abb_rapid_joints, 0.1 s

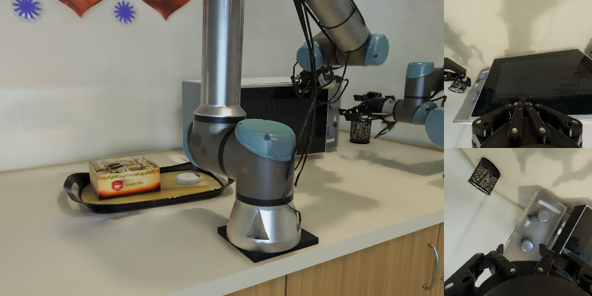R joints 83 -107 153 -47 -280 150, 429 -270 195, 100 7 -1, -6 87 -50, 87. L joints 13 -87 121 -149 -47 -55, 422 -40 247, 73 -15 -67, 21 98 0, 0. Camera -603 833 372, 85 -47 -23, -49 -87 0
T_ROB_R: MoveAbsJ [83.2,-106.6,153.3,-46.5,-280.4,150.2], vmax, fine, tool0;
T_ROB_R: g_MoveTo 86.9;
T_ROB_L: MoveAbsJ [12.8,-87.2,120.6,-148.7,-47.4,-54.9], vmax, fine, tool0;
T_ROB_L: g_MoveTo 0.0;

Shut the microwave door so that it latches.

T_ROB_R: g_MoveTo 87.6;
T_ROB_L: MoveAbsJ [13.1,-85.2,118.9,-149.6,-47.0,-54.5], vmax, fine, tool0;
